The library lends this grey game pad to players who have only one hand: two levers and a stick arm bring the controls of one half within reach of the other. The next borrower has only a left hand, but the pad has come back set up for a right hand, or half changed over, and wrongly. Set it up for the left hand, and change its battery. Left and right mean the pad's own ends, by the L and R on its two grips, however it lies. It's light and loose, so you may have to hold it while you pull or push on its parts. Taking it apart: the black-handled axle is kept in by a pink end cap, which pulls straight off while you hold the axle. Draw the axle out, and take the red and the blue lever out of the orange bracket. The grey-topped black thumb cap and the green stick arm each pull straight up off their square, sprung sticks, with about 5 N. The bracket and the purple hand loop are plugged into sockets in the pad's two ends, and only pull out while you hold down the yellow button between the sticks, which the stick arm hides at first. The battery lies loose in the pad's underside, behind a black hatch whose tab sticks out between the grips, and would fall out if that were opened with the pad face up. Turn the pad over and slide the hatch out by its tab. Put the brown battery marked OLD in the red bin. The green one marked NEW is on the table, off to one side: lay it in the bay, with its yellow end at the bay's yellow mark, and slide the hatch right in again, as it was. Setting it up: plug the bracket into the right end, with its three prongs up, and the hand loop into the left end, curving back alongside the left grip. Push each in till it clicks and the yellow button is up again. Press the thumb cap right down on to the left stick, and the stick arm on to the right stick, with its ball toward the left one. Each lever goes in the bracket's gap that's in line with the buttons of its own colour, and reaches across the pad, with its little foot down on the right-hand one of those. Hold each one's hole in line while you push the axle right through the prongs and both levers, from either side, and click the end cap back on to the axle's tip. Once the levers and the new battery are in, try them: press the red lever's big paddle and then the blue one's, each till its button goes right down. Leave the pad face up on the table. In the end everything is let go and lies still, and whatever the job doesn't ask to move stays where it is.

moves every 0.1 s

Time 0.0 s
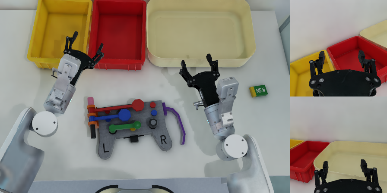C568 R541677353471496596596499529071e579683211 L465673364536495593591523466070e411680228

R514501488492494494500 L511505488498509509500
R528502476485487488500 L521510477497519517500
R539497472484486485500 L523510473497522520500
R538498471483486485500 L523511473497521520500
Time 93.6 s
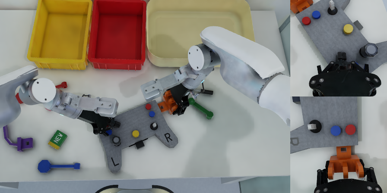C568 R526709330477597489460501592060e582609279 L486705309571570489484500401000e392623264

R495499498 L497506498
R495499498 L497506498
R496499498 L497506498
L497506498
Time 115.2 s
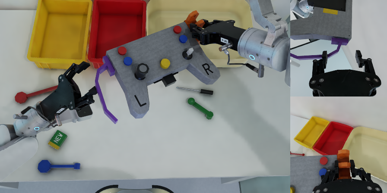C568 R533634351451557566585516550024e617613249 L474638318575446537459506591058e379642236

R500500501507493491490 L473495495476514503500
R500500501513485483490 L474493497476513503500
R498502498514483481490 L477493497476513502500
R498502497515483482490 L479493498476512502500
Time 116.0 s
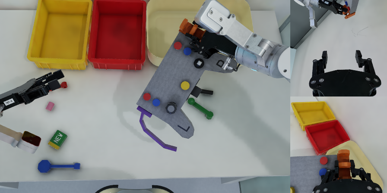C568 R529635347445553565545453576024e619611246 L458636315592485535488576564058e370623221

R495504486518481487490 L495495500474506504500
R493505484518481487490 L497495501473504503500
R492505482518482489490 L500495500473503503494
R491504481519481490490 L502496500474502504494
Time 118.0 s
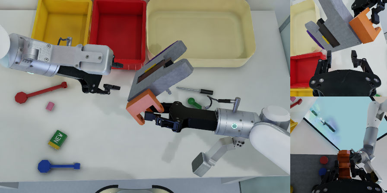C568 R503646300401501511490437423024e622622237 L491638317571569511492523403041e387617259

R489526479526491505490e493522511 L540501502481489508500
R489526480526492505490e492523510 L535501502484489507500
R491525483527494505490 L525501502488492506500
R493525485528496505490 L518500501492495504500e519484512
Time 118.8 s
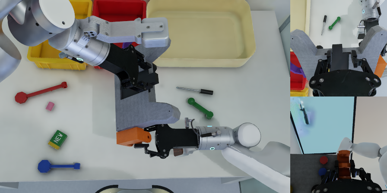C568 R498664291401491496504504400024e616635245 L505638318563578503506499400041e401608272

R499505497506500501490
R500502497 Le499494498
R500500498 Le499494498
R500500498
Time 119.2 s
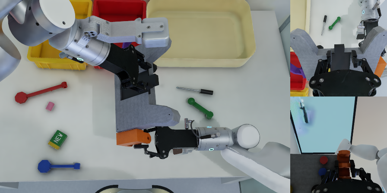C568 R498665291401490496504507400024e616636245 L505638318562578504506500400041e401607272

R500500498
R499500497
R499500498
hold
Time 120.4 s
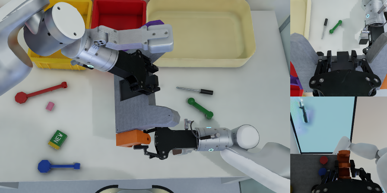C568 R498665290401490495504507400024e616636245 L509645319566575505508499400041e402612273

L504503498e499495499
L503501499e499492499
L499501500501500500460
L500500500500500500460
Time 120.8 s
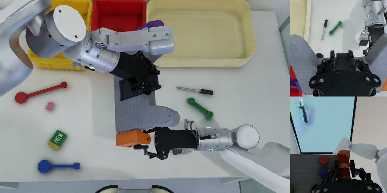C568 R498665290401490495504507400024e616636245 L510645319566575505508499400025e402611273

L500500499500500500472
L500500500500500500477
L500500500500500500477
L500500500500500500477
L504497500
L507495500
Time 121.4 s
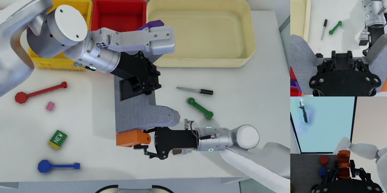C568 R498665290401490495504507400024e616636245 L511645319566575505508499400023e403611273

L514489500501501500490
L520484500501502500490
L522483500501502500490
L521483500501502501490e518482507
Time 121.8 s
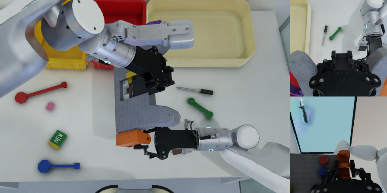C568 R498665290401490495504507400024e616636245 L518640319566575504506500400023e409608276

L519486500e517480505
L516490501501500503490
L511494501501500503490
L509495501
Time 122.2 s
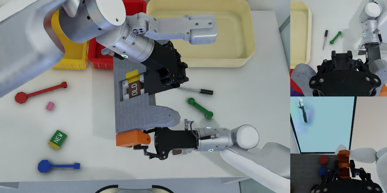C568 R498665290401490495504507400024e616636245 L524636319564577504505501400023e415602278

L504499501
Le502494499
Le501494499
hold
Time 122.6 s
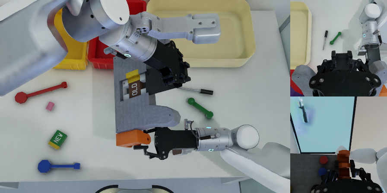C568 R498665290401490495504507400024e616636245 L525635319564577504505501400023e416600278

hold
hold
L499501502498499502490
L499503503497498504490
L500504503497498503490
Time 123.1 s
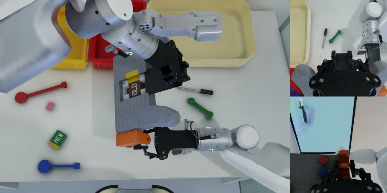C568 R498665290401490495504507400024e616636245 L525636320561579503506499400023e418599278

L500503502498498502490
L499502501e502490498
Le501491498
L499501500500500501517
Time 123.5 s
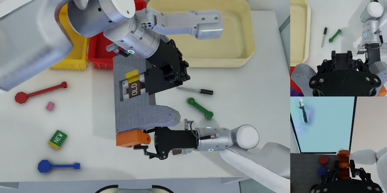C568 R498665290401490495504507400024e616636245 L525637321560580503508498400024e418597278

L499501500500500501517
L500501500500500500514
hold
hold
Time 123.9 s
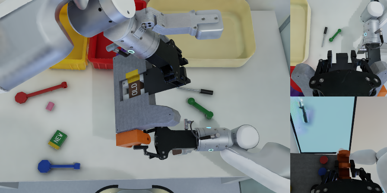C568 R498665290401490495504507400024e616636245 L525637321560580503508498400039e418596278

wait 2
L491487500
L482474499
L477478501507508501500
L475491501513517501500
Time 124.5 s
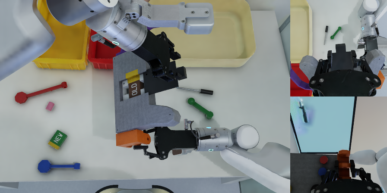C568 R498665290401490495504507400024e616636245 L518630320560580502498504400039e414592275

L477505499516521501500
L480511499517522501500
L481514497517523501500
L481514498517523501500
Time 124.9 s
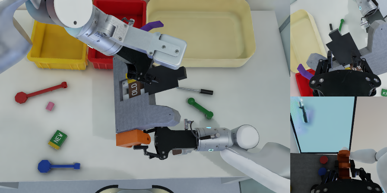C568 R498665290401490495504507400024e616636245 L511633320560580503468527409039e408592271

L481515498517523501500e486502492
L482515498517523501500e487501492
L481514499517523502500
L481513498517523501500
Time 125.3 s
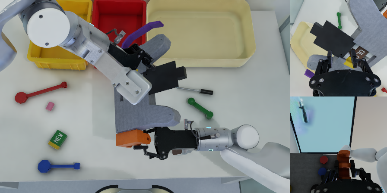C568 R498665290401490495504507400024e616636245 L502639319560580503436549441039e401594268

L481514498517523501500
L482514498516523501500
L485512498514521500500
L486511499513518500500
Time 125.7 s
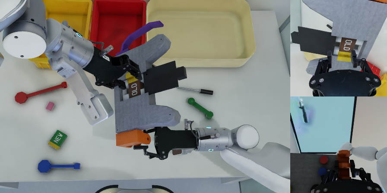C568 R498665290401490495504507400024e616636245 L495645318559581502422558478039e397598266

L489507499510513500500e493501494
L493504499507510500500e495499496
L495503500504505501500
hold
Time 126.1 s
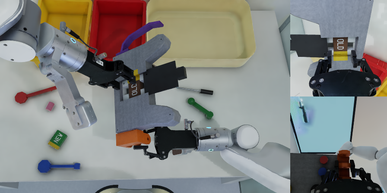C568 R498665290401490495504507400024e616636245 L492647318559581502420559493039e395598264

hold
hold
L505507500500499500500
L510514500501498501500
L510515499
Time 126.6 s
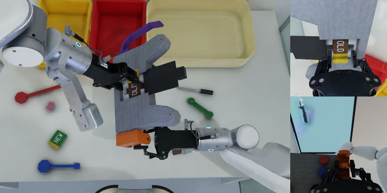C568 R498665290401490495504507400024e616636245 L494650318559581504419559492039e395599265

L507511498
L505507499
L505505500
L505505500
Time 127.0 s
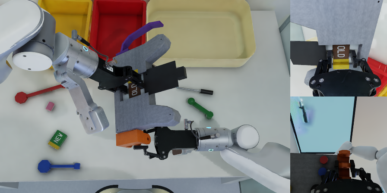C568 R498665290401490495504507400024e616636245 L496652318559581504419559492039e396600266

L504505500
L503505500
L504505500
L503504500
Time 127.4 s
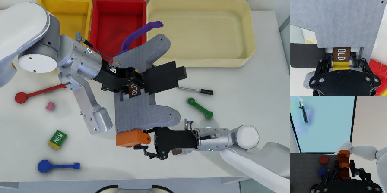C568 R498665290401490495504507400024e616636245 L498654318559581504419559492039e397600267

L502503500
L501502500500499500460
L501501500500499500460
L501501499499500500467
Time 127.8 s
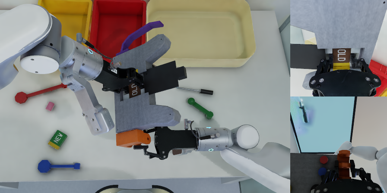C568 R498665290401490495504507400024e616636245 L498655318559581504420559491033e397601267

L500501499499501500467
L500501500500501500467
L498497500
L495493499
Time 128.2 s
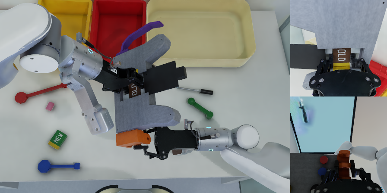C568 R498665290401490495504507400024e616636245 L498655318559581504419559492033e397600267

L491488500
L489485500
L488482500
L487480501
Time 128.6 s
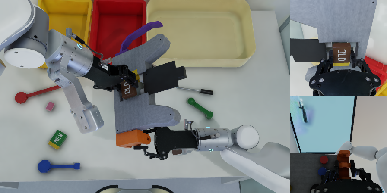C568 R498665290401490495504507400024e616636245 L493649317558581503419558491033e395599265

L490482502
L493486502
L496492501
L498495501
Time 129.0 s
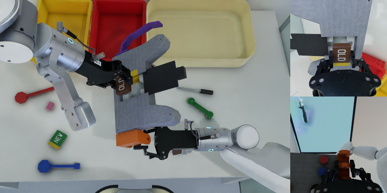C568 R498665290401490495504507400024e616636245 L491646318558581503419558492033e394597263

L500497501
L500497501
L500497501
L500498501
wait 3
L485486502497494499490
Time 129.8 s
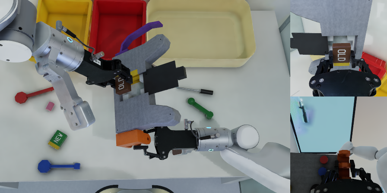C568 R498665290401490495504507400024e616636245 L490644318559581503420559490033e393597263

L470473503494489499490
L472490511491481498490
L482513514488475496490
L486527511485474496490
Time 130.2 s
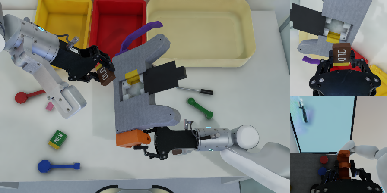C568 R498665290401490495504507400024e616636245 L481642322561579510430559458033e388598257

L488528511485474496490
L489529511485474497490
L489530511485474497490
L489530511485474496490
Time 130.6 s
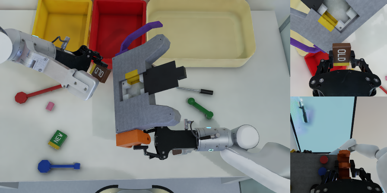C568 R498665290401490495504507400024e616636245 L476653328560578517458549424033e386601256

L489530510485475496490
L489529511485475496490
L489529511485474496490
L489529512485474497490
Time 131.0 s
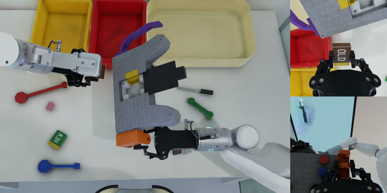C568 R498665290401490495504507400024e616636245 L472663333558578523495532405033e385605256

L490529513485474497490
L492528515486474497490
L493527516487474496490
L496525519487473496490
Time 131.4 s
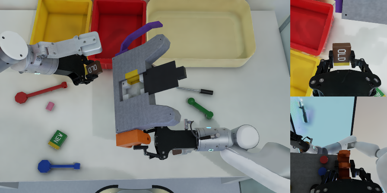C568 R498665290401490495504507400024e616636245 L469674340552580529535511407033e387610259

L497525522487473497490
L508518534492474498490
L517512545495475498490
L526506552497479499490
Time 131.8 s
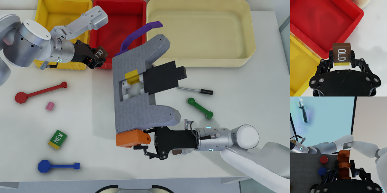C568 R498665290401490495504507400024e616636245 L472680357542582539568500427033e397616269

L527504557499480500490e551518535
L529503559500482500490e559516533
L529505558499483499490
L519525541500488500490
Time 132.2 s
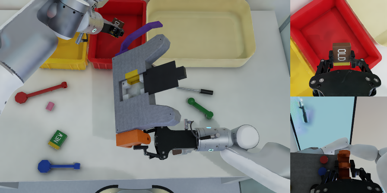C568 R498665290401490495504507400024e616636245 L484682381531582548584500446033e420621281

L510544523500493501490
L501556507498497501490
L500553499
L497541498
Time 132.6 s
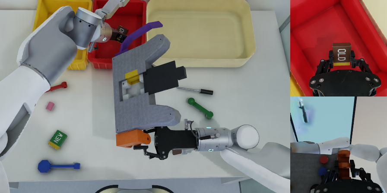C568 R498665290401490495504507400024e616636245 L485701385529582549586499450033e431629283

L499529497
L500516498
L499511498
L500506499
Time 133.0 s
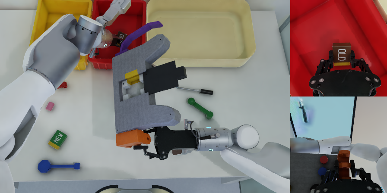C568 R498665290401490495504507400024e616636245 L485706385529582549587499450033e433632283

L500504499
L500503499
L500502499
L500502499
L500502499
hold
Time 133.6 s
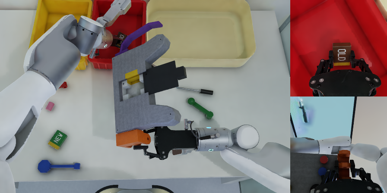C568 R498665290401490495504507400024e616636245 L485707385529582549586499450033e433632283

hold
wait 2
L500500500500500500515
L500500500500500500515
L500500500500500500513
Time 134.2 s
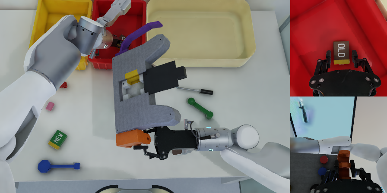C568 R498665290401490495504507400024e616636245 L485707385529582549586499450045e433632283

hold
hold
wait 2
L500481500
L500462500
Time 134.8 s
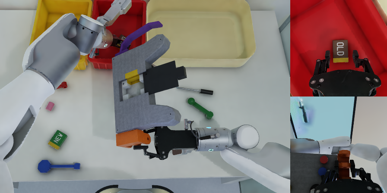C568 R498665290401490495504507400024e616636245 L485703384528583548586499450047e431630283

L499450500
L498450496500500500500
L486471474496500503500
L476489455493500505500
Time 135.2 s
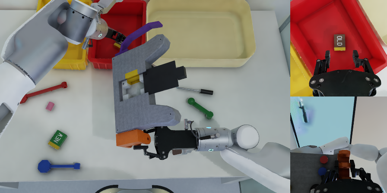C568 R498665290401490495504507400024e616636245 L482689379526585546587500450047e423624282

L471502445491500505500
L473503444491501505500
L472504444490501505500
L472504445491500505500e466487481
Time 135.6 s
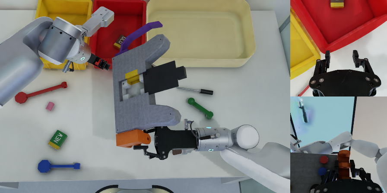C568 R498665290401490495504507400024e616636245 L469691352518593531587499450047e404625273

L471504445491500505500e468480481
L468504445491501507500
L469504446491501507500
L470505445491501506500
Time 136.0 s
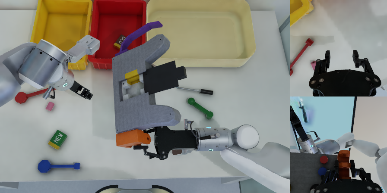C568 R498665290401490495504507400024e616636245 L457694329511598517587499450047e392618265

L469505445491501506500e478475478
L469505445490500507500e481472478
L471507452492500506500
L476511459494500505500
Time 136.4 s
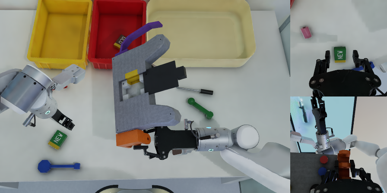C568 R498665290401490495504507400024e616636245 L445697307502600504587500450047e385611257

L484513469495500503500e493490489
L489512480497501502500e498489495
L493506491
L498501497
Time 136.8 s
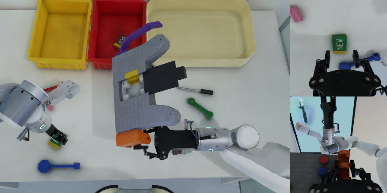C568 R498665290401490495504507400024e616636245 L441701300500600500586500450047e383608254

hold
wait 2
L499510500500499500500
L499521500
L499524498499498500500
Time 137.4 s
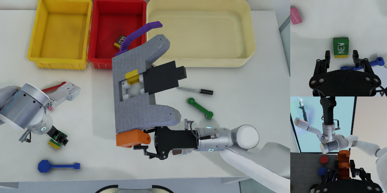C568 R498665290401490495504507400024e616636245 L441706300499600500587501451047e384610255

L500521498e505499506
L499515499e505494506
L497509500
L499505501
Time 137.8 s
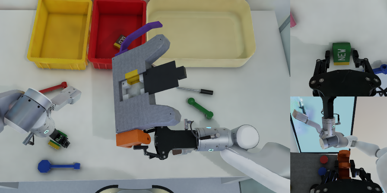C568 R498665290401490495504507400024e616636245 L440712300500600500587500451047e385610257

L500503500
L500501500500499500460e502493502
L500500500500499500460e502493502
L499499501500500500465
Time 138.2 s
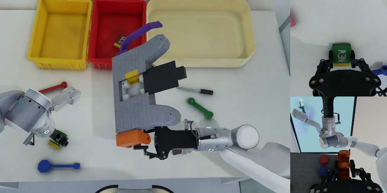C568 R498665290401490495504507400024e616636245 L440712300500600499588500452033e386609257

L500500500500500500467
L500500501500500500467
L500500501500500500467
L500487500
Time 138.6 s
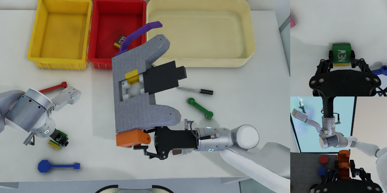C568 R498665290401490495504507400024e616636245 L440711300500600499588500452033e386608257

L500475500
L500474502
L500478502
L499484501e502481497
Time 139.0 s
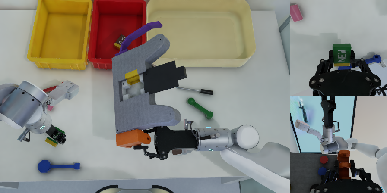C568 R498665290401490495504507400024e616636245 L441702300500600499588499452033e385603255

L499488501e503481498
L498493501
L500498500
hold
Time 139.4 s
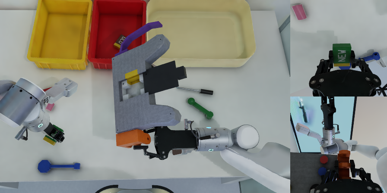C568 R498665290401490495504507400024e616636245 L440700300500600500588500452033e385600254

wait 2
L509475502504505495490
L518449506509511491490
L527455514514515487490
L532474514516518484490e484514478
